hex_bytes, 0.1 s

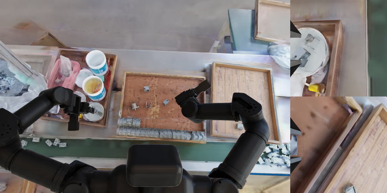R 287 1105 411, 41 87 28, 51 4 -86, 36. L -320 1108 334, 20 98 9, -98 20 3, 38. Camera 1227, 0 93 36, 100 0 0

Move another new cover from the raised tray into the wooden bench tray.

7FF7FD8047F67F37F4FFF800800800800800800A4B
